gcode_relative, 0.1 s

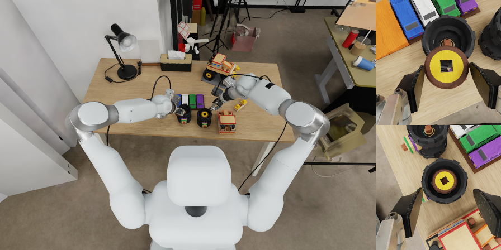R 608 -94 187, 23 45 -86, 89 -46 0, 61. L 597 96 145, 48 -20 -85, -37 -93 1, 51. Camera -171 20 1177, 55 2 -84, 2 -100 -1

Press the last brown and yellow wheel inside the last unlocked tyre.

T1 G91 G1 X0.0 Y0.0 Z0.0 A0.0 B0.0 C0.0 S61.1
T2 G91 G1 X-0.7 Y-2.0 Z-6.0 A-0.3 B-0.2 C3.3 S37.8
